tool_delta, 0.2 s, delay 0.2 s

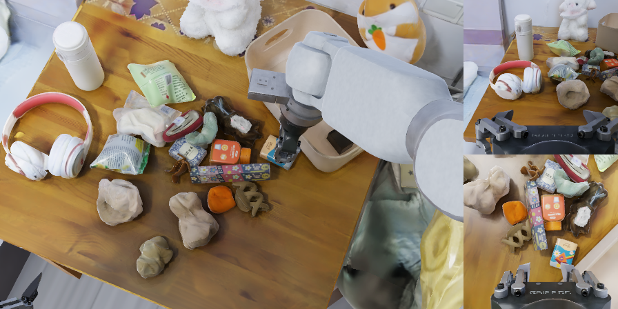R 88 1010 387, -11 99 0, 17 2 99, 46. L -355 968 173, 24 58 78, 96 0 -29, 102. Camera 1156, 0 94 35, 100 0 0

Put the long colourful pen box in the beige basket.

R529481534501501482502
